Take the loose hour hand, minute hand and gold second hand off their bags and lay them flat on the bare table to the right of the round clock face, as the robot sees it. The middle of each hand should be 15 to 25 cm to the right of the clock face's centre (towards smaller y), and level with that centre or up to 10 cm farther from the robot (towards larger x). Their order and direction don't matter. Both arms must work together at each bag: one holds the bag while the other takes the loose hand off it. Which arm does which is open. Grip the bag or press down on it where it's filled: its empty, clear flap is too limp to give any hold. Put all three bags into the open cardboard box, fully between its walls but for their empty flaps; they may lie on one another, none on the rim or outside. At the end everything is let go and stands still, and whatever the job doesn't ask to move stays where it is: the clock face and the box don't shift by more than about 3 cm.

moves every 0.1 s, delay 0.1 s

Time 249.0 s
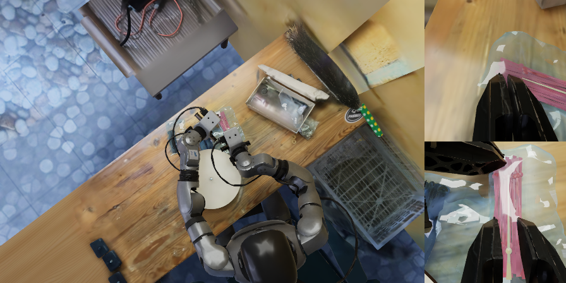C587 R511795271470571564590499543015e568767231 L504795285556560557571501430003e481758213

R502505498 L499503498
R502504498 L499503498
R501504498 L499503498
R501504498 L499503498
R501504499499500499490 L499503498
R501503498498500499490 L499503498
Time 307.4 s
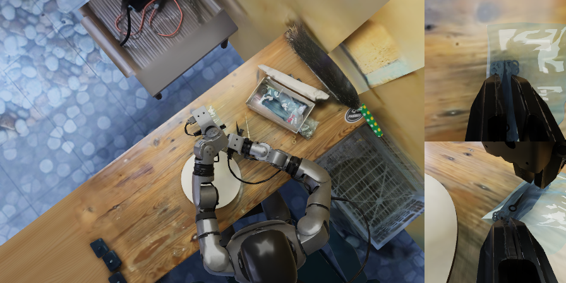C587 R500795266413540529531500595002e580764232 L491795279476589538586501552007e491754219

R501502500 L500503499
R501502500 L501502499
R501502499 L500502498
R501502500 L500496499
R501502500 L501489499
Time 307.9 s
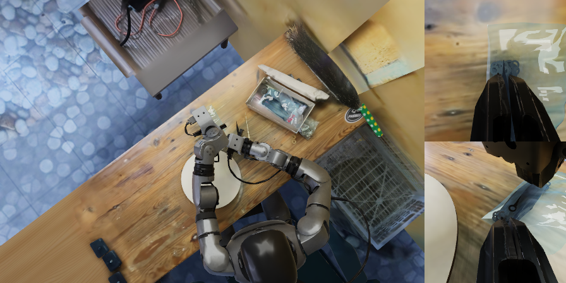C587 R500795266413540529531500595002e580764232 L491795279476589538585501552005e491753219

R501502500 L500480499
R501502500 L502472502
R501502500 L502474505503501499500
R501502500 L501483504503500499500
R501502500 L500489504
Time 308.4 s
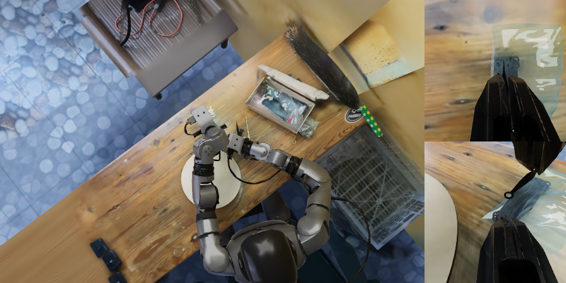C587 R500795266413540529531500595002e580764232 L490790277475590535586503552005e491752220

R501502500 L501491504
R501502500 L500492504
R501502500 L500492504
R501502500 L501493503
R501502500 L501495502
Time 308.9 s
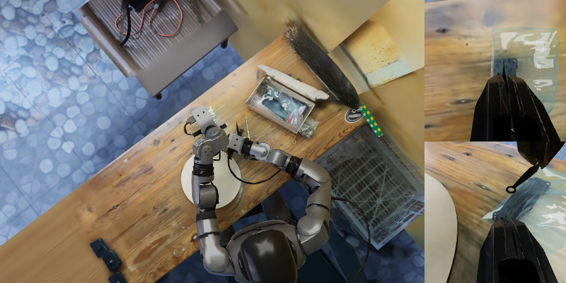C587 R500795266413540529531500595002e580764232 L490789278476590536586502552005e491751220

R501502500 L500497502
R501502500
R501502500
R501502500
R501502500
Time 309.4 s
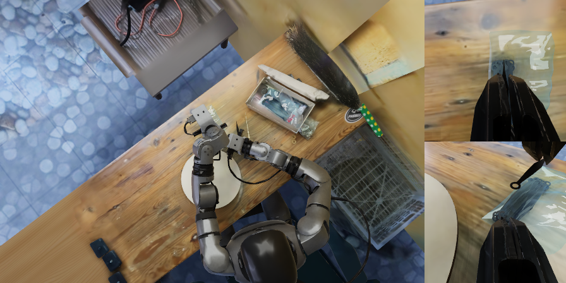C587 R500795266413540529531500595002e581764232 L491787278476590537585501552005e490752219

R502497499 L495499496503505502500
R502491499 L490498492507509504500
R509484497 L489496489511513505500
R513476496 L491492489514515506500
R508474498499506499535 L490491489515517506500
R498472501498511497535 L489491489516517505500
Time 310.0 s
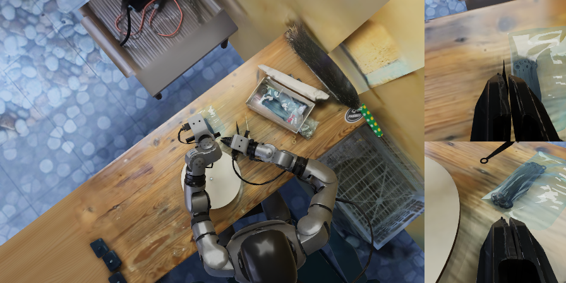C587 R506795264417547529533500594009e584761232 L484788274476583551591502540005e483761212

R491480503496514493521 L490493488516518504500
R489484506496516491500 L490494487516517504500
R487487507494516491500 L488494488515516504500
R489489508493517491500 L489494489514515503500
R490490510492518491500 L489495490514513501500
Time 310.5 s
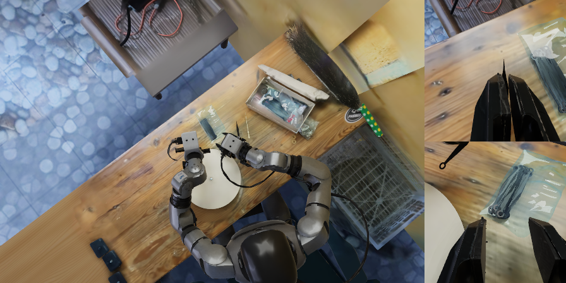C587 R503791265433562541552499586036e577759236 L478786268487568572599501516005e471767198

R490491510492518491500 L489495491514512500500
R491491510492517493500e464497503 L488494492514511500500
R492492509492516495500e468497501 L488493493513510500500
R493491509493514496500 L489493494511508500500
R492490510494513497500 L491493498507504500500
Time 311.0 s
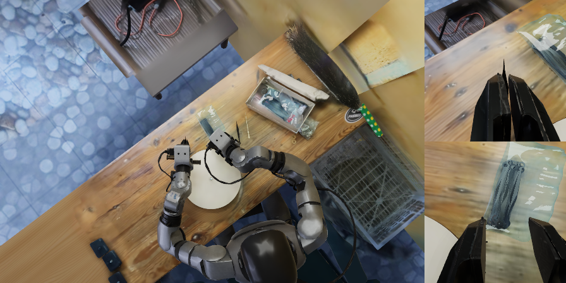C587 R500791267455577546570497572036e563758238 L474786263503555584600499497005e464767183

R491491508493513497500 L493494500504500500500
R491492507493512498500 L493497500
R493492505495509500500 L492498500
R493492505496508500500e483497496 L493499499
R491491505496508500500e480495495 L493499499
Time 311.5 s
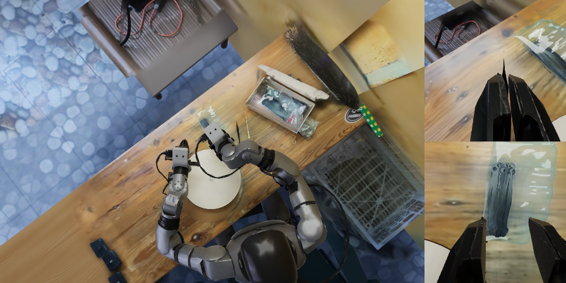C587 R499791269469584544579497561036e554754238 L474785263506551586600499494005e463766181

R491490507496509499500 L494500499
R495491511497511499500 L496500500
R495492506498507501500 L498500500
R495492504500504502500
R494491504501502503500
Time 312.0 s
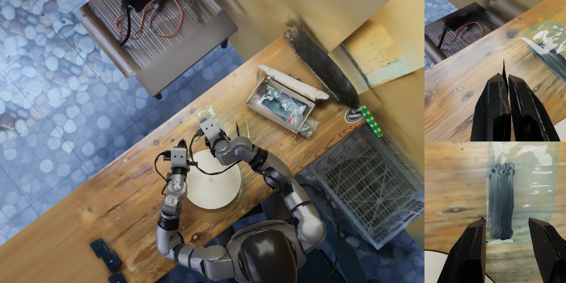C587 R497791270477589540584498553036e547752236 L473784263504550586600499496005e463766180

R494491504502502503500
R493490503502501503500
R492489503502501503500
R494492502502501503500
R497496501
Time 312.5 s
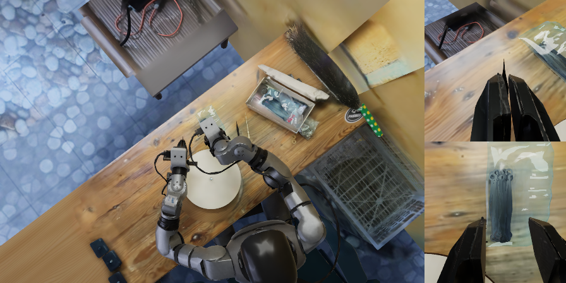C587 R496789271477588541585498552036e547751237 L472784263504550586600499496005e463766180

R498498500
hold
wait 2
R496513505
R492523510
R495521510
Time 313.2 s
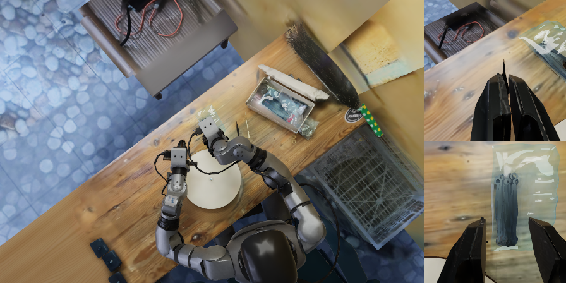C587 R494791271474587541585501552036e546751236 L472784263504550586600499496005e463766180

R500516508
R501513504
R501510502
R501506501
R501504500500501499477
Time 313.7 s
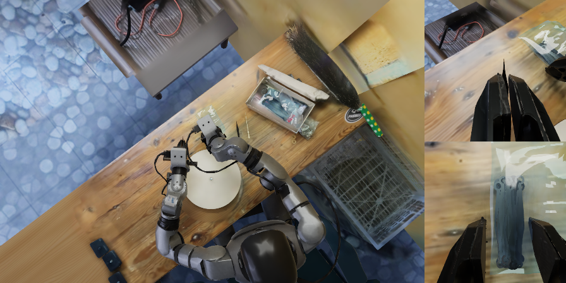C587 R493797273475587542586500551036e544750235 L472784263504550586600499496005e463766180

R501502501500501499477
R502501501500500499487
R501501501500500499494
R501500501501500499494
R502501501501500499494
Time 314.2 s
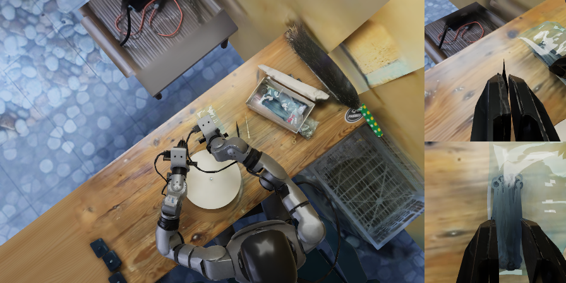C587 R493798273476588542586500551020e543750235 L472784263504550586600499496005e463766180

R501494500500500499504
R501486500
R500477500
R497470499
R496478498
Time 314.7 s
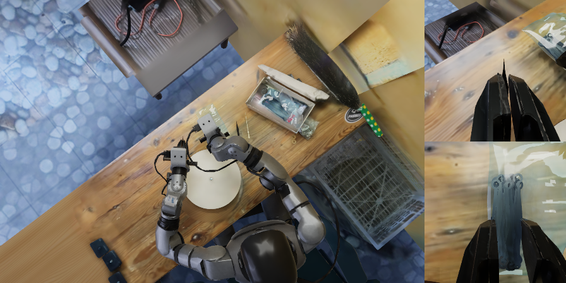C587 R494793274478588543586497550020e543748236 L472784263504550586600499496005e463766180

R497489498
R499496499
R498496499
R498497499
hold
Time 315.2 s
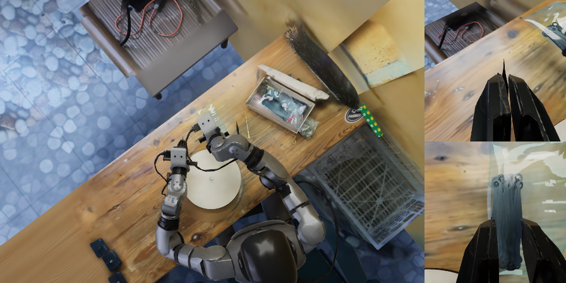C587 R494789274477588542586498551020e544746237 L472784263504550586600499496005e463766180

hold
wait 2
R510492507500497501500
R519485513500495500500
R526481516500493500500
R525482513499491500500
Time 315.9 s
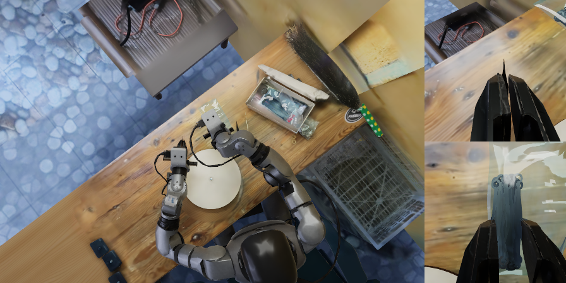C587 R499785277476587542585498553020e547745239 L472784263504550586600499496005e463766181

R527483514499491501500 L513495502497500501500
R529486513499491500500 L525490504493501501500
R532491513500491499500 L538491504490503500500
R534495514500491498500 L540498501488503500500
R534496513500491498500 L540504501487502501500
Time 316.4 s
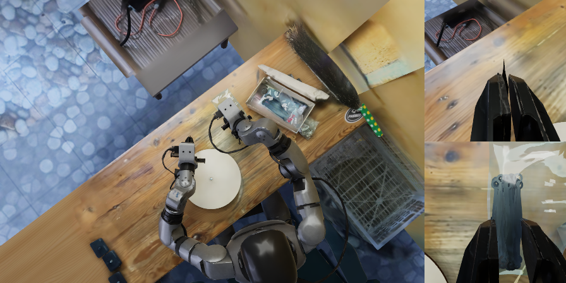C587 R512778284469587537578501563020e558739243 L481780265503555583600500496005e466766189

R534497513500492498500 L538505502487502501500
R534498512500492499500 L539507502488503501500
R535499511500492499500 L538508502488503502500
R536499512501492499500 L539509502488502502500
R537500511501492499500 L539508503488502502500
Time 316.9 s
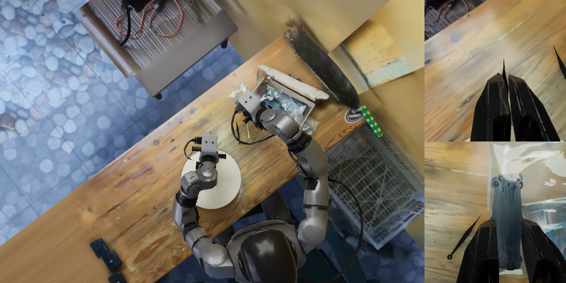C587 R527776289464588532569501572020e569733244 L498781267504568573600500494005e476766204

R539501511501492499500 L539509503488502501500
R539503510501492499500 L539508504489502501500
R540506508501492499500 L539508504489502501500
R541508506501492499500 L538508504489502502500
R539509505501492499500 L538508504489501502500
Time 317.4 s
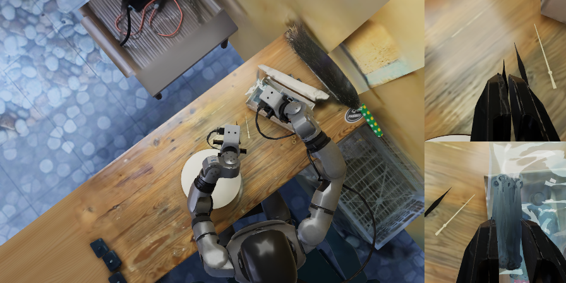C587 R543776293460587528559501581020e580731242 L515784270505579561600501492005e488762213

R536509505501493499500 L538508504489501502500
R528515504501495499500 L535508505489501502500
R522519504 L530509505491501503500
R515515504 L520508504494500503500e525484506
R511514505 L512512503496500503500e518492502
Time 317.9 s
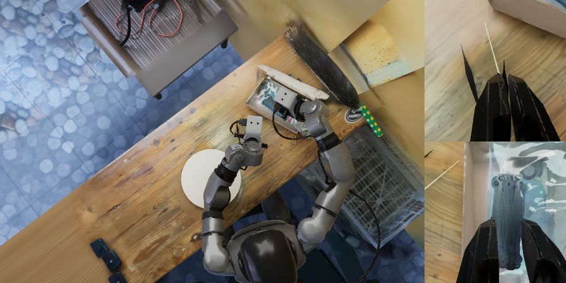C587 R553782293457587524550501587020e586733240 L531786272506588547599499489005e500754220

R509515504 L508513503
R508516503 L507512503499501502500
R507513504 L506509503
R506508504 L505505502
R506507504 L503504503
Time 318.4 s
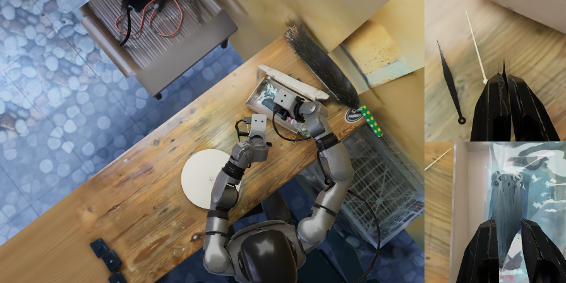C587 R554788293457587523550501587020e586736240 L534792272505590543599499490005e506752220

R507507504 L502504502
R507507504 L502504502
R507506504 L502504501
R507507503 L502504501
R507507503 L502504501
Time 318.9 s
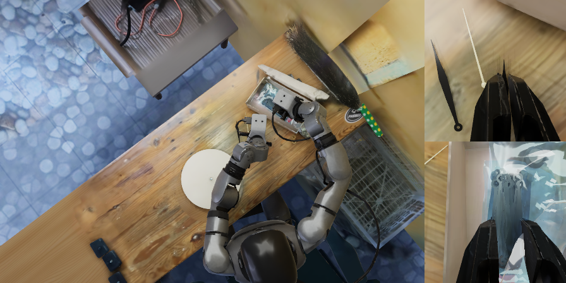C587 R554790293457587523550501587020e586737240 L535795272505590543600499490005e506752220

R507506503 L502502502
R507504504500502499514 L502502501501501502511
R507502503500502499510 L501500501501501502511
R508501503500502499505 L501499501501501501507
R507500503 L501498501
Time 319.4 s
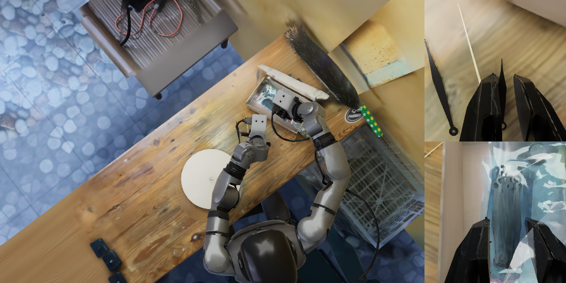C587 R554792293457587523550501587030e585738240 L535797272505590543600499490014e507752220

R508500503 L501498501
R506501503 L501498501
R503501501 L501498501
R503501501 L501498501
hold
